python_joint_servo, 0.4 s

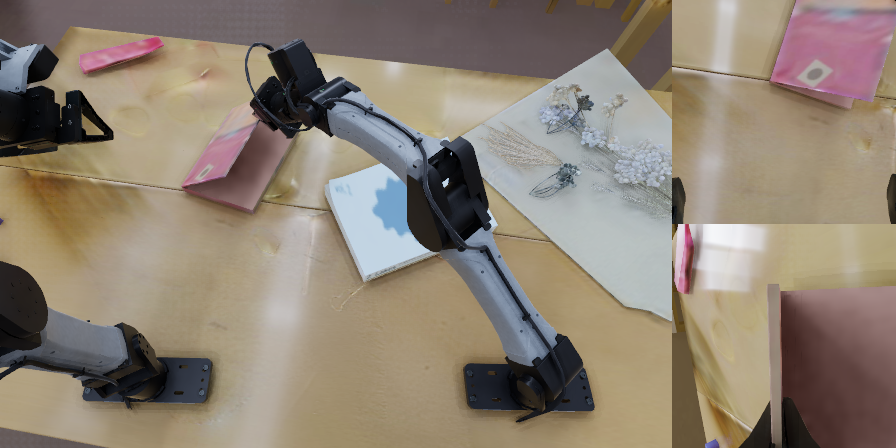R joints 41 152 140 -26 -13 72, 501 168 105, 44 66 -61, -21 -58 -78, 3. L joints 26 86 98 -86 23 20, 292 378 274, 39 -25 -89, -1 -96 27, 97. Camera -77 -1 732, 46 1 -89, 2 -100 0
right.servo_j([0.708, 2.661, 2.443, -0.459, -0.220, 1.253])
right.gripper.move(0.003)
left.servo_j([0.452, 1.508, 1.702, -1.501, 0.405, 0.350])
left.gripper.move(0.097)

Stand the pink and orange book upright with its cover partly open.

right.servo_j([0.762, 2.603, 2.393, -0.372, -0.118, 1.155])
right.gripper.move(0.000)
left.gripper.move(0.098)
